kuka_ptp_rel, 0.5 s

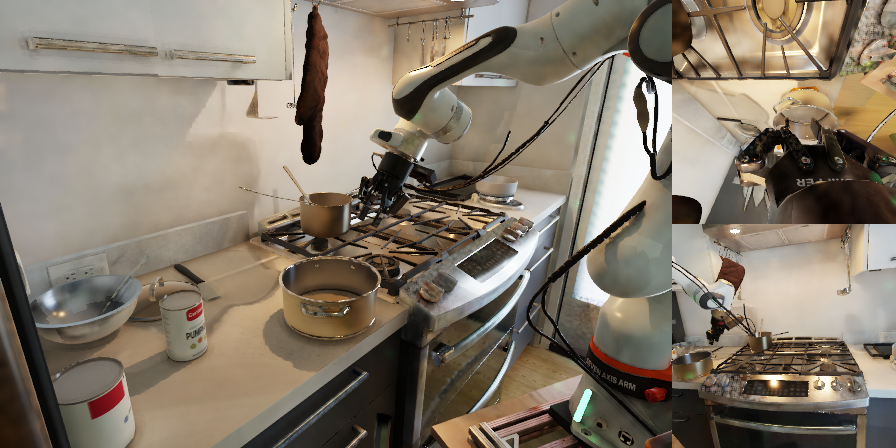R joints 7 -10 16 -130 39 124 -112, 438 307 188, -7 50 -86, -92 -37 -13, 43. Camera -367 687 481, 89 -33 -33, -34 -94 1

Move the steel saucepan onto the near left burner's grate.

PTP_REL {A1 -2.33, A2 7.75, A3 -2.00, A4 9.38, A5 -0.88, A6 -4.30, A7 -0.26}
GRIP(41.6)
